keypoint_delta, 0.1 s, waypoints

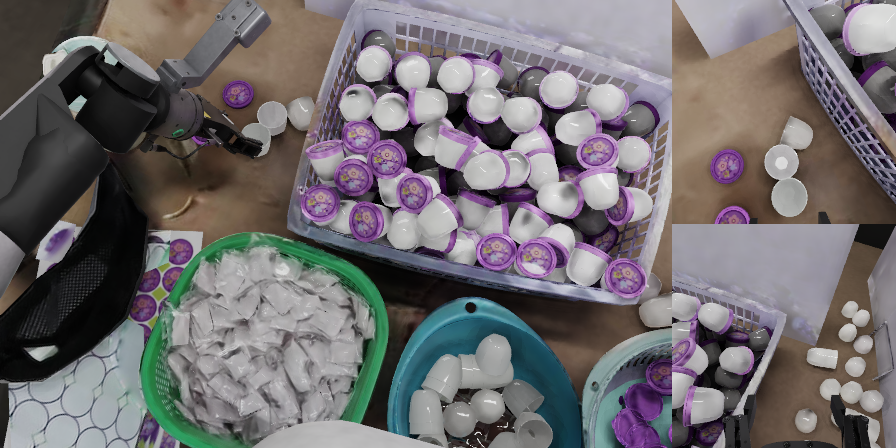R 455 679 265, 0 57 82, 100 -4 3, 70. L -134 813 416, 30 90 31, 72 0 -70, 59. Camera 900, 0 94 33, 100 0 0

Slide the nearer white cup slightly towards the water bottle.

L504503501496501499504500495
